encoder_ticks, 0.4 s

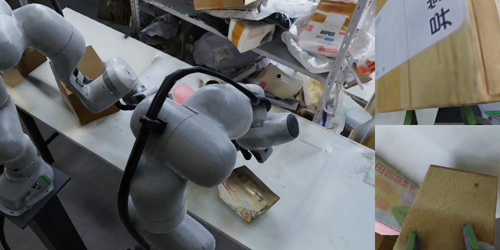R joints -6 -5 -3 -149 50 123 9, 398 -226 148, -3 66 -75, -79 -47 -39, 51. L joints -32 4 -2 -146 -87 130 83, 317 -90 145, -19 -80 -57, -60 -36 71, 51. Camera -303 -552 1260, 51 32 -79, 54 -84 0
1985,1993,2014,352,2616,3447,2148,51,1683,2089,2026,389,1057,3528,2996,51

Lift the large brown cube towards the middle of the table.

2003,1996,2028,313,2667,3461,2123,51,1688,2097,2027,368,1022,3520,3046,51
